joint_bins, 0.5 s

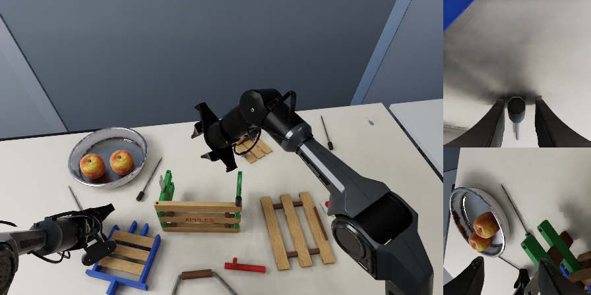R joints 32 122 -119 20 63 79, 463 10 214, 38 51 -77, -72 -37 -59, 43. L joints 2 111 -43 85 19 64, 386 339 16, 46 29 -84, -52 86 1, 26. Camera 0 7 746, 65 -7 -76, -10 -99 0

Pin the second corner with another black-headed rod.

128 128 128 128 128 128 112 128 128 128 129 128 127 70
